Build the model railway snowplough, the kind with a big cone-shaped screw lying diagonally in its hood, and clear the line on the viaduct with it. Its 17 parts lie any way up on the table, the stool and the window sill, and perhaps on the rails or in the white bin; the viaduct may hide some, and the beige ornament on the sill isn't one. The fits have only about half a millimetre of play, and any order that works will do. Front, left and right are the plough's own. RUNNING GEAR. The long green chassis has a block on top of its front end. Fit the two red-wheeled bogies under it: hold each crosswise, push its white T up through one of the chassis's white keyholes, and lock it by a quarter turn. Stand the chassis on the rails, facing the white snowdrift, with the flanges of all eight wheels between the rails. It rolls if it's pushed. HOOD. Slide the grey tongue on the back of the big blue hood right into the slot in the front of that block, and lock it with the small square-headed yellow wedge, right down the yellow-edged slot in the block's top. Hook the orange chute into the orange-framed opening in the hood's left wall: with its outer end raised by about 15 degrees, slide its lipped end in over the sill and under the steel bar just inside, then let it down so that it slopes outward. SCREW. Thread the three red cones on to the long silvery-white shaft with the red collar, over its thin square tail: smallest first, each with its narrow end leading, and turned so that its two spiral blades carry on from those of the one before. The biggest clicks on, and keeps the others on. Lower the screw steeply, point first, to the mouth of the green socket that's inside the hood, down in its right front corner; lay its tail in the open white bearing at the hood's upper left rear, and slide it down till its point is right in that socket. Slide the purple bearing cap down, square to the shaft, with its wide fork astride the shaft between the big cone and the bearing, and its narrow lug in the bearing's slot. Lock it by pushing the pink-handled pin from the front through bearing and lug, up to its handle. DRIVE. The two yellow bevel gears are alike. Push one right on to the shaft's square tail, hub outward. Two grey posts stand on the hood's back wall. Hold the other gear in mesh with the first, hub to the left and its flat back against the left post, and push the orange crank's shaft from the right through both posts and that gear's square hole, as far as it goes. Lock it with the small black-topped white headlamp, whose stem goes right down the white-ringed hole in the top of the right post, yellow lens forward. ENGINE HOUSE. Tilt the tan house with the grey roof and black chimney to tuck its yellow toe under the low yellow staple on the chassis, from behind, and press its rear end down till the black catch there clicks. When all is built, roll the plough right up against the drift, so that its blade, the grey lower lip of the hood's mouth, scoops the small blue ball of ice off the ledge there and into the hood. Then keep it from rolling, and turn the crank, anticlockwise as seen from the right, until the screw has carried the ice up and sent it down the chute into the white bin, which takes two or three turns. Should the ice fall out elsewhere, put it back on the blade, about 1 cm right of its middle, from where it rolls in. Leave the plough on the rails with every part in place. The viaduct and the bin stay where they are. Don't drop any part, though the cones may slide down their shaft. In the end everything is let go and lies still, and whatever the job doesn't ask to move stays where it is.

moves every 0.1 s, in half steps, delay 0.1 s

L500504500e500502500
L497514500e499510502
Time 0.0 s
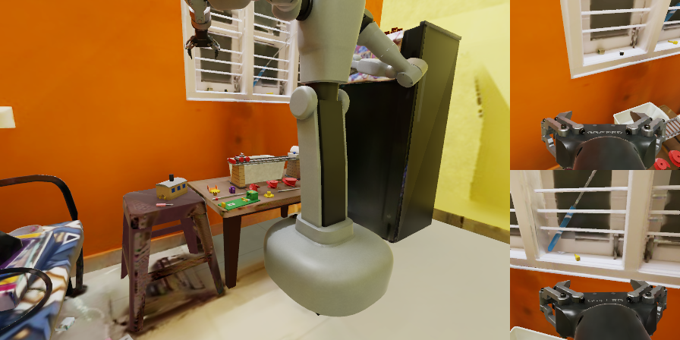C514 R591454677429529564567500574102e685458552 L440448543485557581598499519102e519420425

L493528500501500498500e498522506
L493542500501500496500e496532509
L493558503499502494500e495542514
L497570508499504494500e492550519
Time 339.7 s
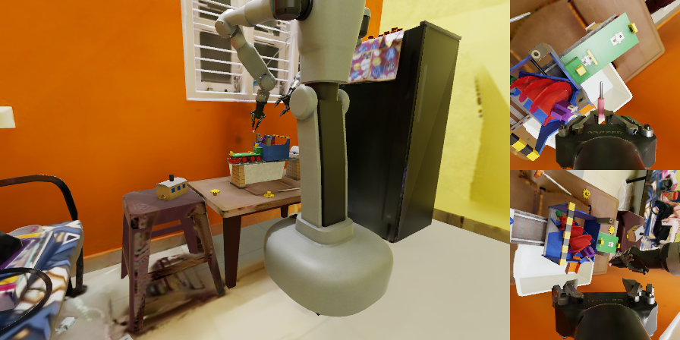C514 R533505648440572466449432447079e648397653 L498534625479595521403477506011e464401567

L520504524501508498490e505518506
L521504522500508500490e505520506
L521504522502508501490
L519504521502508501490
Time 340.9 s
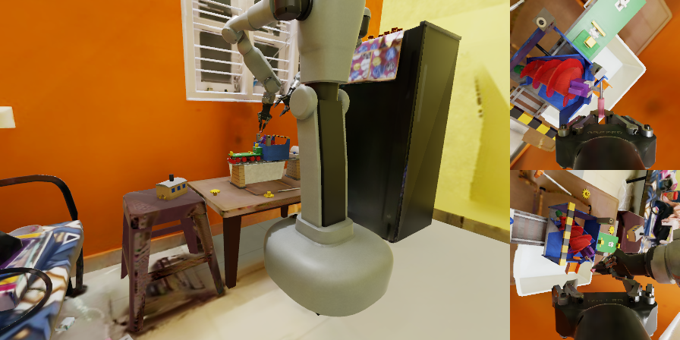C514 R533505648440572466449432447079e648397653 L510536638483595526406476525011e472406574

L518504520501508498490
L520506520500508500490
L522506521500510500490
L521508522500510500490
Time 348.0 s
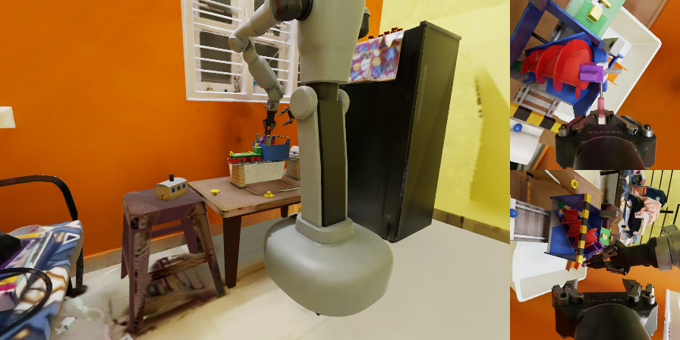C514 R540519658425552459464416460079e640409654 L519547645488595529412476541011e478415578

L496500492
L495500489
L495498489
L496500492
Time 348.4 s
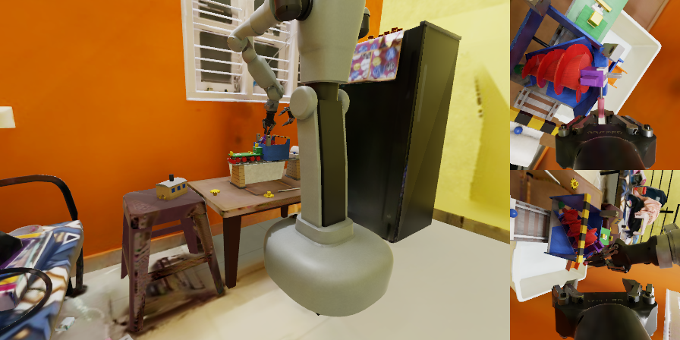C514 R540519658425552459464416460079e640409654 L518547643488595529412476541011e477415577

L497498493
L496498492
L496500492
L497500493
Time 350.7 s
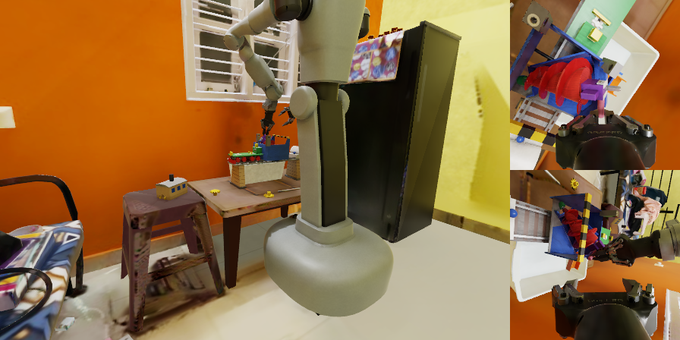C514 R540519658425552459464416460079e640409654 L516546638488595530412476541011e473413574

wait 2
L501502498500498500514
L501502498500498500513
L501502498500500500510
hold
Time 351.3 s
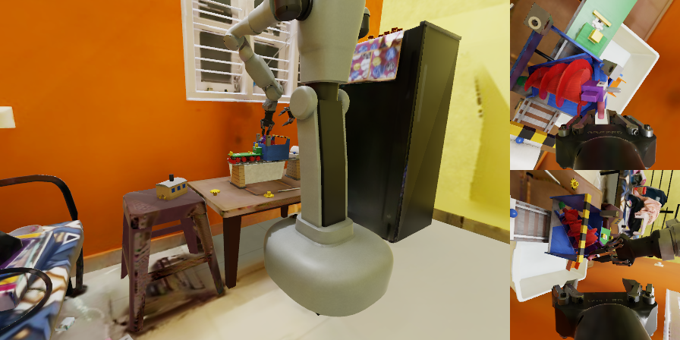C514 R540519658425552459464416460079e640409654 L515546637487595529412476540021e473413574

hold
L503498502
L503498502
hold
L502500504
L503488500
L505476496
L505474496
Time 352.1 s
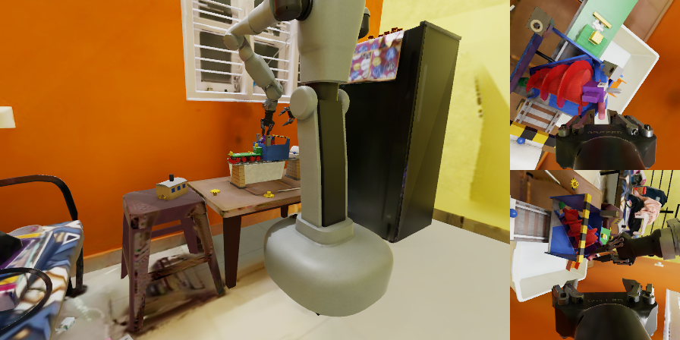C514 R540519658425552459464416460079e640409654 L516545636487595529412476540022e473413574

L508474496
L506474492
L507470493
L507472493
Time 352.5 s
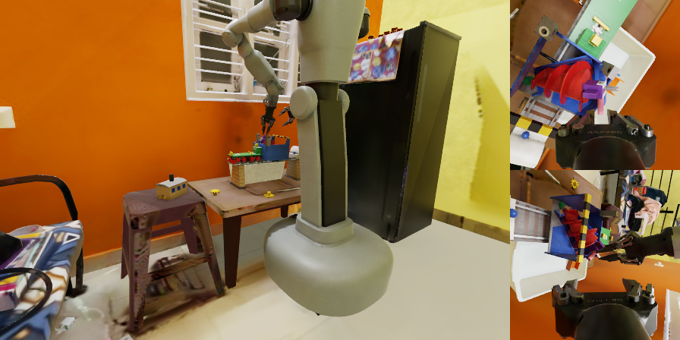C514 R540519658425552459464416460079e640409654 L516540635487595529412476540022e471409573

L508472496
L505484496
L503494500
hold
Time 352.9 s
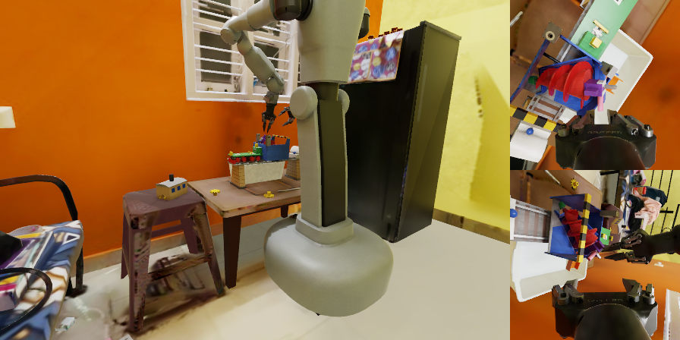C514 R540519658425552459464416460079e640409654 L517536634487595529412476540022e470407572

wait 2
L497494493501500498500
L493488483503500495500
L492486477505500496500
L495488472503500495500
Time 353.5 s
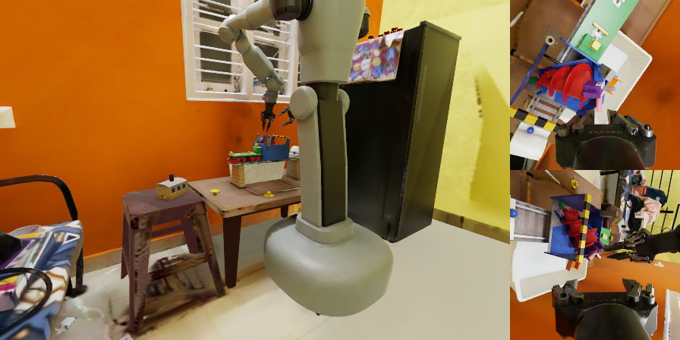C514 R540519658425552459464416460079e640409654 L516534632489594531411476540022e467405570

L499486474503500495500
L493486475503500495500e483476483
L496486475503502495500e484474484
L494486474503502495500
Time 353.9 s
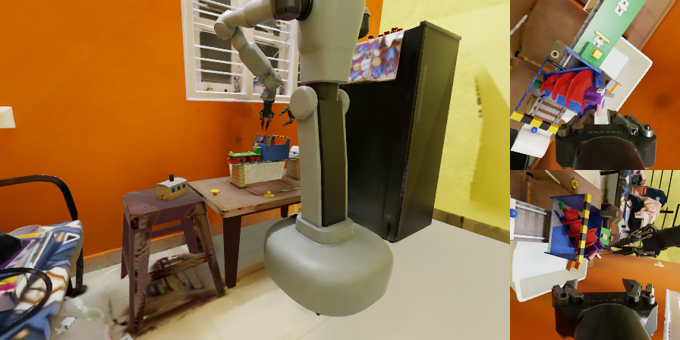C514 R540519658425552459464416460079e640409654 L514531627492594534410478539022e463402565

L498492482
L498494482502500497500
L498492479
L492494470502500497500
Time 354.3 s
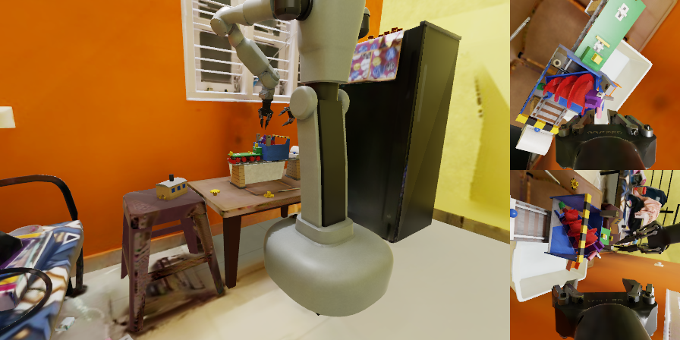C514 R540519658425552459464416460079e640409654 L513529623494593535410480538022e459400561

L494492474503502495500
L494492471503502495500
L495492472503502495500
L496492470503500495500
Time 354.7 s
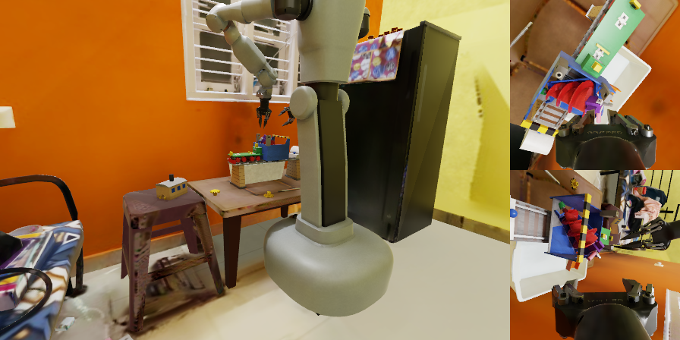C514 R540519658425552459464416460079e640409654 L511528617497592538410481538022e455399555

L498494479503500495500
L501500478
L499504474502502497500
L496508470502504497500
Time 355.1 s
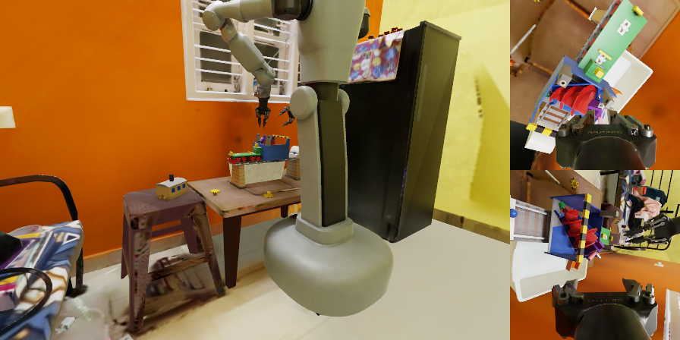C514 R540519658425552459464416460079e640409654 L510527613499592540409482538022e452398550

L496510468501504496500
L499508470501502496500
L498508472502502497500
L499508470503502495500
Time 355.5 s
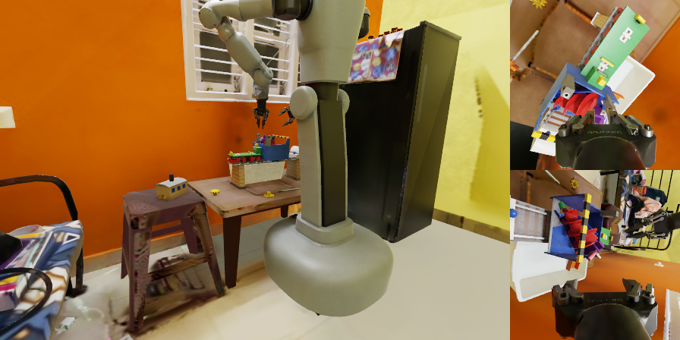C514 R540519658425552459464416460079e640409654 L509528607502591542410484540022e450398545

L499508477
L502510480500502497500
L504514481
L501520471500504497500
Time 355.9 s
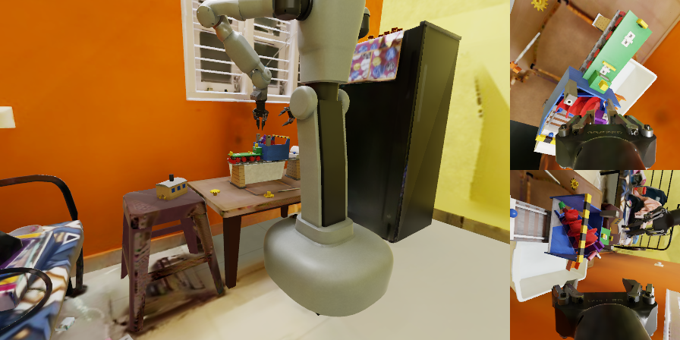C514 R540519658425552459464416460079e640409654 L508530603504590543410485540022e448399541

L500518473
L498518472501502498500
L503518472502504497500
L501520471
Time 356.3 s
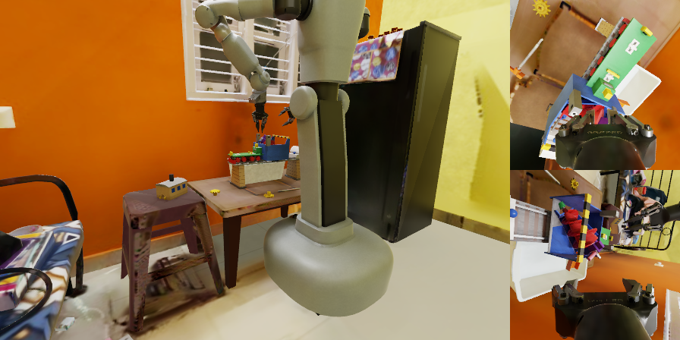C514 R540519658425552459464416460079e640409654 L508533598506590544411485542022e447400538

L499518474500502497500
L499512484
L498512486501502498500
L499512484
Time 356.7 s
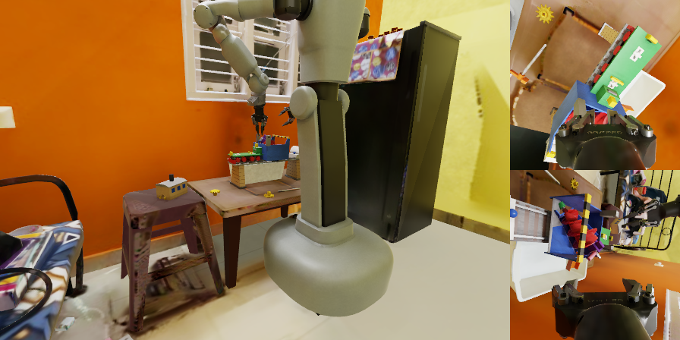C514 R540519658425552459464416460079e640409654 L508536594508589545411487544022e447402536

L498516479500502500500
L499514484
L498514486501502498500
L497512488
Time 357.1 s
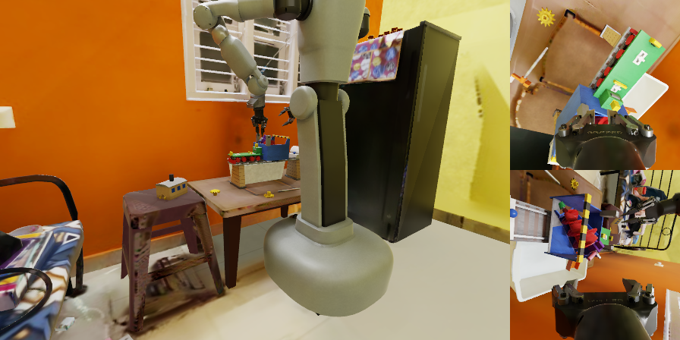C514 R540519658425552459464416460079e640409654 L508538591510589545412487545022e446403535

L498512486
L501510488501502498500
L500508490
L497508490
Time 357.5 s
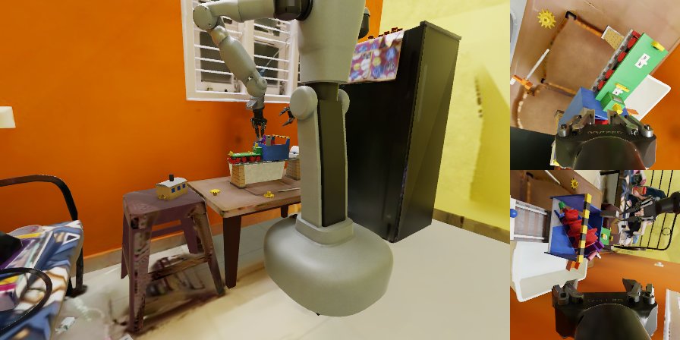C514 R540519658425552459464416460079e640409654 L508540589511588546412487546022e446404533

L499508492
L499508492498502499500
L500508490
L497508493
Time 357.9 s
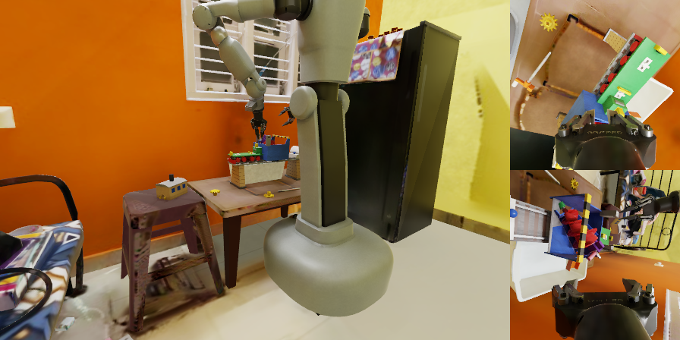C514 R540519658425552459464416460079e640409654 L508541587512588545412488546022e446405533

L497508493503502500500
L499508492
L498508489
L499508492
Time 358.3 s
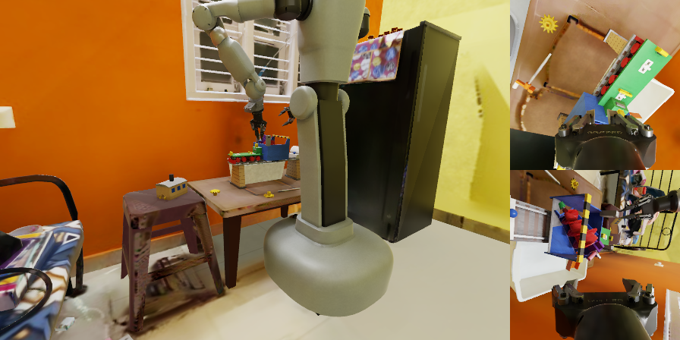C514 R540519658425552459464416460079e640409654 L508542585512588546413488547022e446405532

L497508493
L498504496
hold
hold
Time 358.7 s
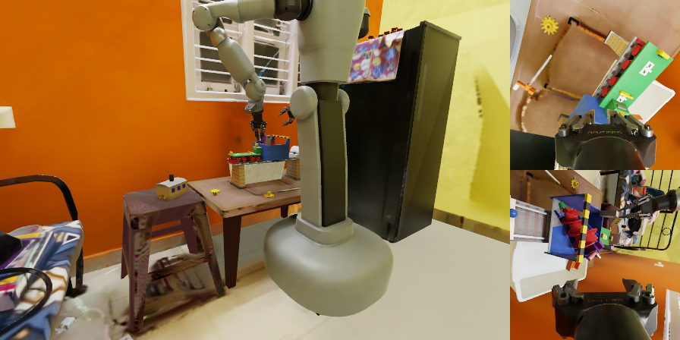C514 R540519658425552459464416460079e640409654 L507543584512588546413488547022e446406532

hold
L499508502501502498500e500504497
L499524512503502495500e502520497
L498546520509500491500e503544495
L499566526513500489500e507566493
L497586518514502490500e514582488
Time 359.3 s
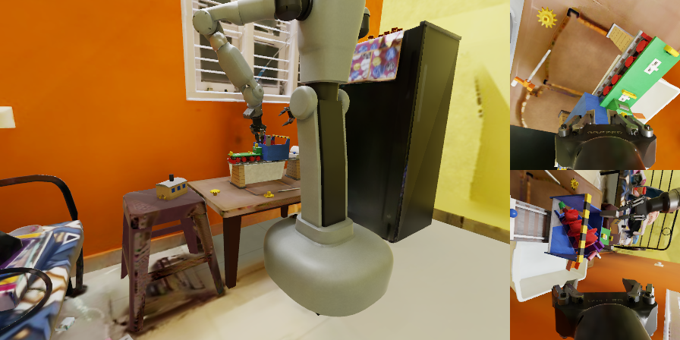C514 R540519658425552459464416460079e640409654 L508549587517585550413490547022e447412531

L497600508515506489500e520594480
L497610488513508489500e525600469
L494616464511508491500e532602459
L500616438510512490500e538600451
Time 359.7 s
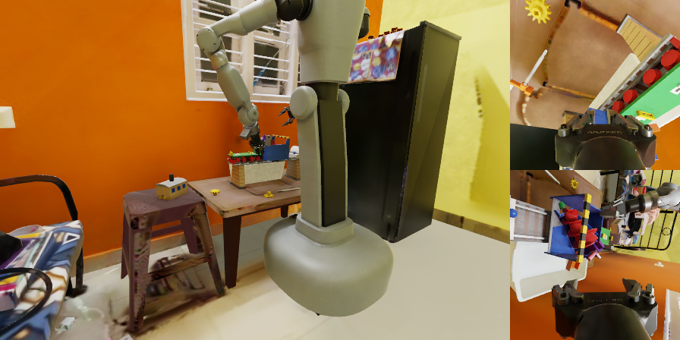C514 R540519658425552459464416460079e640409654 L510569587528576558414493551022e451431525

L500616407506514492500e542594441
L499606384502514494500e544584435
L505594369500516493500e544570435
L505578366497516493500e543558440
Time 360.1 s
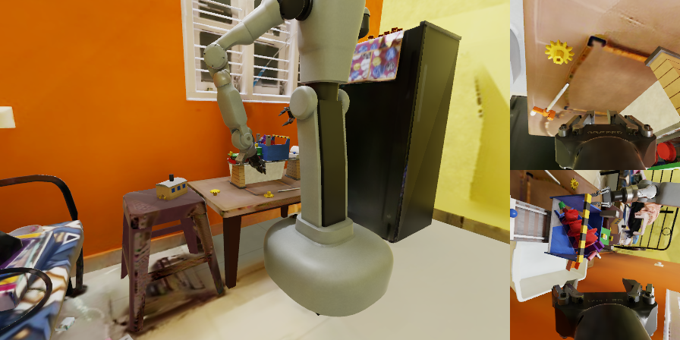C514 R540519658425552459464416460079e640409654 L514590567541571557420498560022e459449514

L502562376495514497500e536542447
L501542402496510499500e527528458
L500524441496506499500e517516476
L500510480e509508491
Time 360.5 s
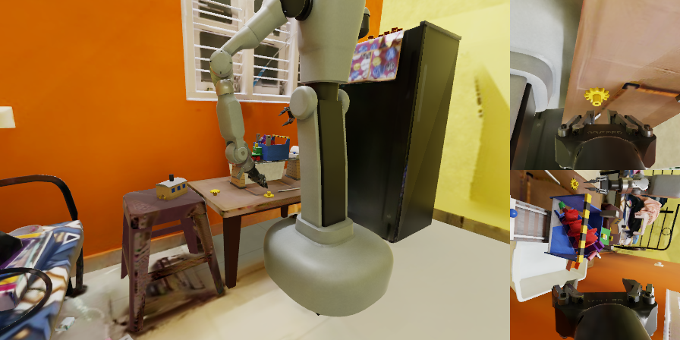C514 R540519658425552459464416460079e640409654 L515600543548571551426502567022e465457504

hold
hold
hold
hold
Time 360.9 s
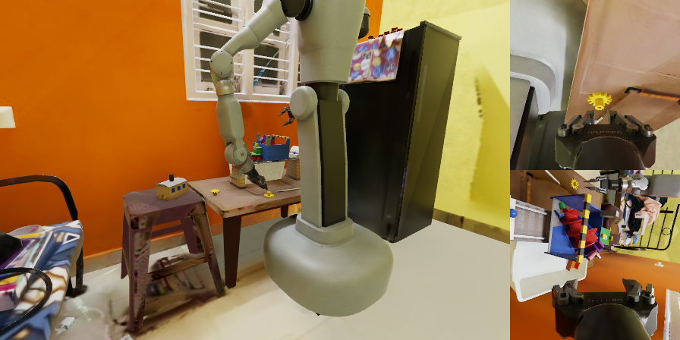C514 R540519658425552459464416460079e640409654 L515601542548571551426502567022e466458503

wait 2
L507506505501500498514
L510512510502500501514
L509514511502500501509
L506512509e512512487
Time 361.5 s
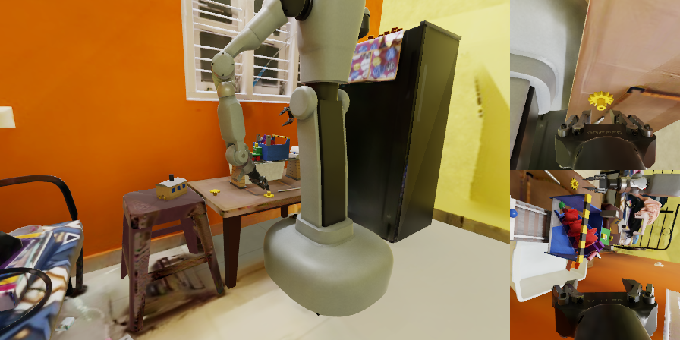C514 R540519658425552459464416460079e640409654 L517602543549571551426502568034e467459503

L503512507e511510481
L499510504
L498510506
L505510506
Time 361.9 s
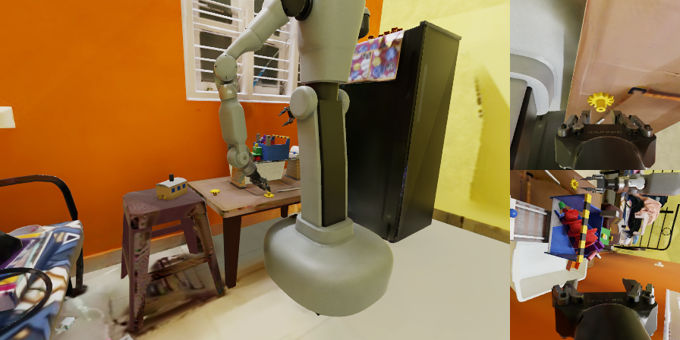C514 R540519658425552459464416460079e640409654 L518604545549570551426502568035e470462501

L504510505
L502508504e507504487
L501508506e506504485
L498508506
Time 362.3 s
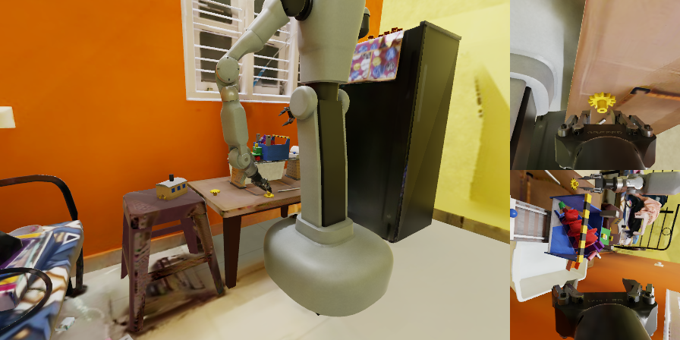C514 R540519658425552459464416460079e640409654 L520606546549570551427502568035e472463501

L499508504
L504508505
L503508502
L500508503
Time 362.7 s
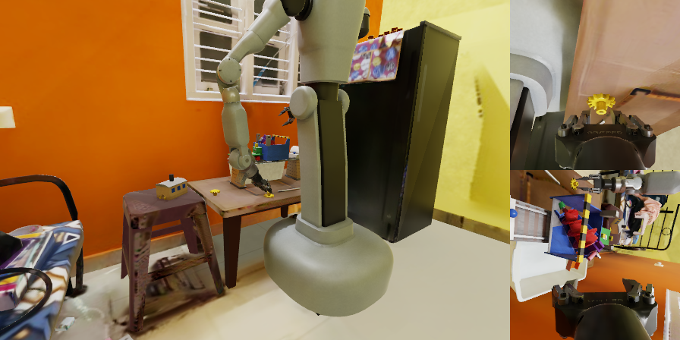C514 R540519658425552459464416460079e640409654 L520607547549570551427502568035e473464501

L502508504e507504490
L503506507e507504490
L501508506
L500506503
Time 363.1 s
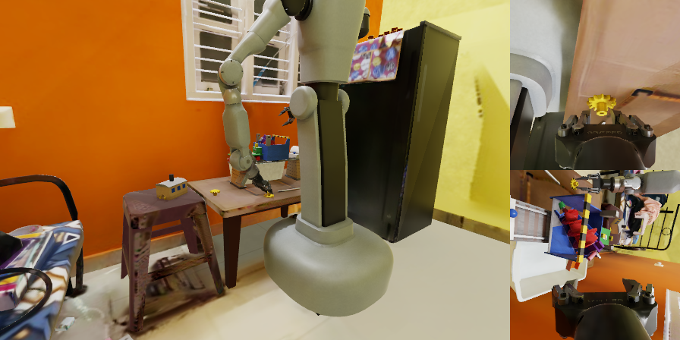C514 R540519658425552459464416460079e640409654 L521609548549570551426502568035e474466500

hold
hold
hold
hold
L497500500499500502465
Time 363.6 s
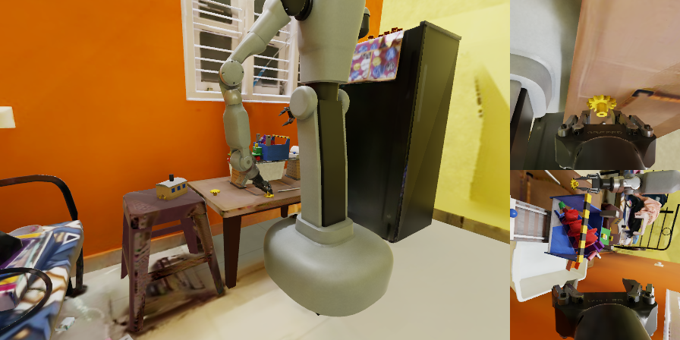C514 R540519658425552459464416460079e640409654 L521609548549571551427502568035e475466500

L497500500499500502465
L499498502500500500477
L499498502500500500484
L499500502500500500484
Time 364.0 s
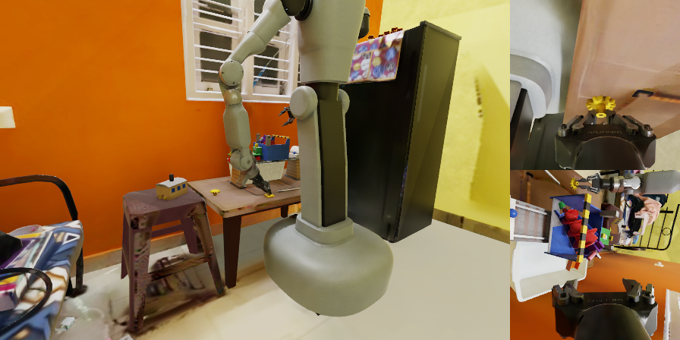C514 R540519658425552459464416460079e640409654 L521609548549571551426502568018e474466500

L499500502500500500484
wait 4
L500486500
L500476500
L500470500
L504472501
L504470501
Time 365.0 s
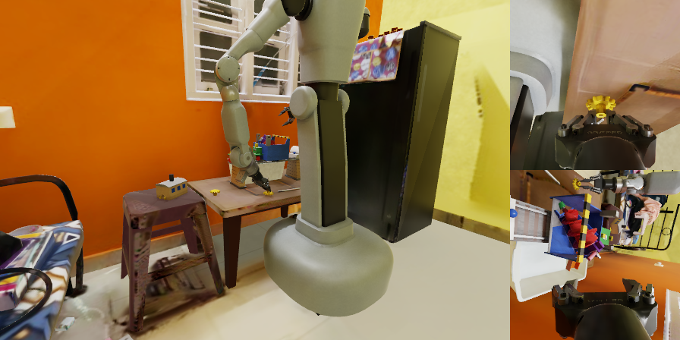C514 R540519658425552459464416460079e640409654 L520605548548571551426502568018e471462499

L503470500
L502468501
L504472501
L503484502
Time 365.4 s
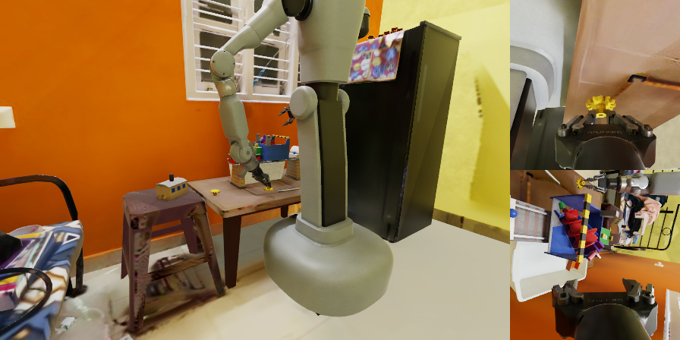C514 R540519658425552459464416460079e640409654 L520599548548571551426502568018e467458497

L504494501
hold
hold
hold
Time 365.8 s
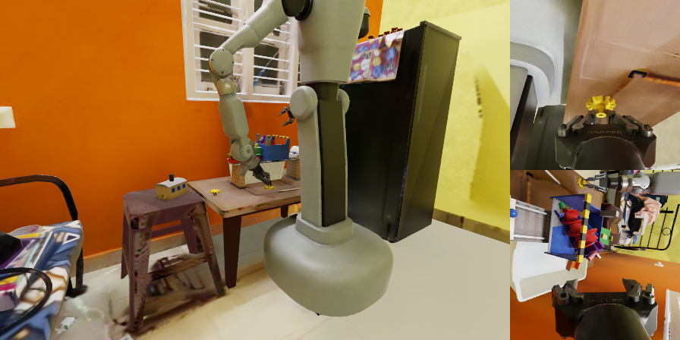C514 R540519658425552459464416460079e640409654 L521598548549571551426502568018e465456496

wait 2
L487492511499498502490e493492500
L458472541496492502490e474470501
L426442580493482503490e454442499
L411404611493478503490e442418495
L426366621491476496490e442400485
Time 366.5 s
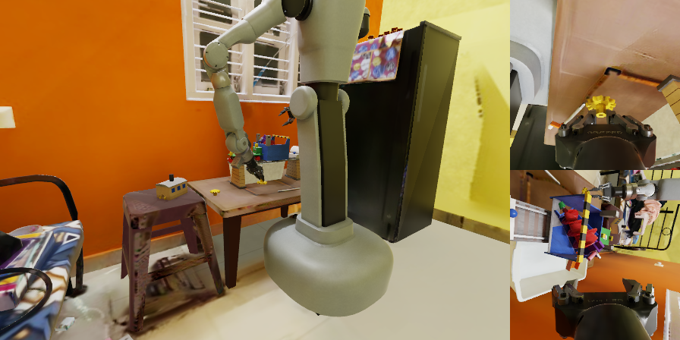C514 R540519658425552459464416460079e640409654 L509591558542575551421503561018e459448496

L451338617491478489490e449394476
L481324602494482484490e462398468
L506330578496488482490e474412464
L523356553497494483490e487432466
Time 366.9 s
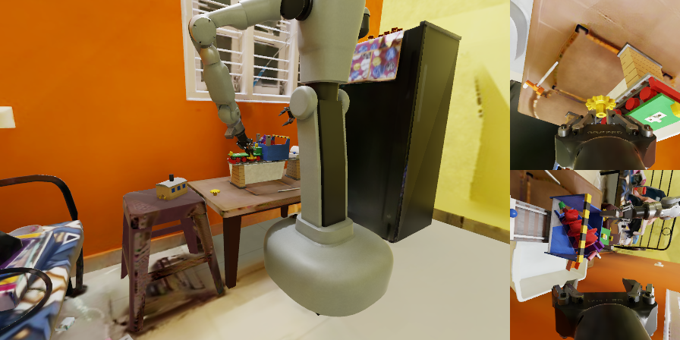C514 R540519658425552459464416460079e640409654 L497560578538577551412513547018e450428491

L524406532501496488490e493460478
L517462510500500493490e499484492
L508492499
hold
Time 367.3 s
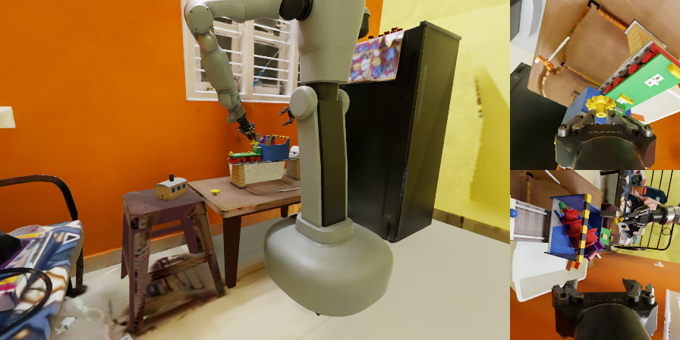C514 R540519658425552459464416460079e640409654 L500544584543574551413519545018e448419487

hold
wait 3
L490502510497496500490e499502504
L471502538493490500490e496508519
L453494577487484498490e494514540
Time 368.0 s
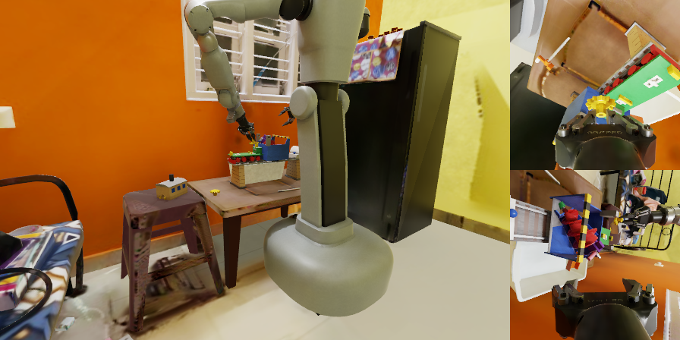C514 R540519658425552459464416460079e640409654 L498544585542575551412521542018e448420488

L442478606485480494490e492516556
L447460622484478488490e492514566
L461444620483480483490e493510569
L480432611485482480490e495504565
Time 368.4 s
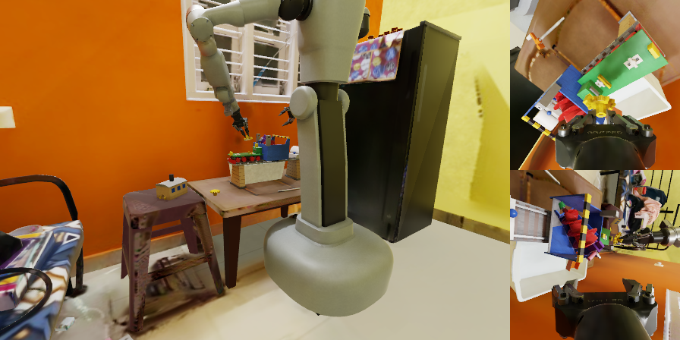C514 R540519658425552459464416460079e640409654 L489539605541579546409533525018e447422499

L489436588490486483490e497500552
L499456553494494488490e498500533
L499482522e500500514
L499500504
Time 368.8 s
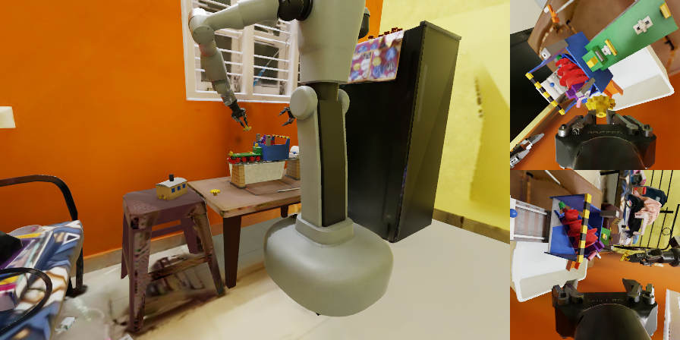C514 R540519658425552459464416460079e640409654 L487528620546577544411544515018e446423508

hold
L503502500
L503502500
L503502500
L504502498
L504502498
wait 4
L503506502500498497490e501504506
L509520509493496490490e504516522
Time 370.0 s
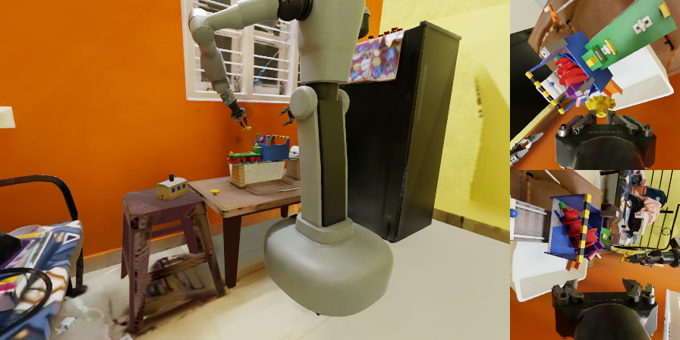C514 R540519658425552459464416460079e640409654 L487528621546577544412545515018e446423509

L512540514485492480490e510530544
L514548525481486472490e517540559
L514552532479482468490e524546566
L517546542480480466490e529550570
